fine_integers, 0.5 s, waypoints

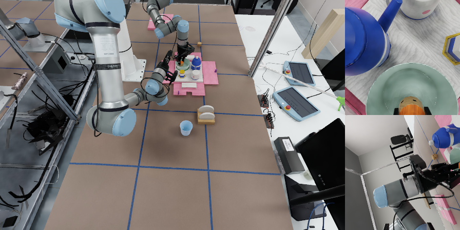R 340 -159 283, 27 96 0, -33 9 -94, 57. L 421 54 56, 0 0 -100, -70 -72 0, 40. Camera 401 -1120 1004, -2 56 -83, 100 4 0
34050,-15939,28333,-14973,4777,594,5738,42124,5389,5568,29075,-11819,-39,3972

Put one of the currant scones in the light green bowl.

34056,-15938,28319,-14974,4776,591,5776,42078,5519,4954,29089,-11798,-53,3877
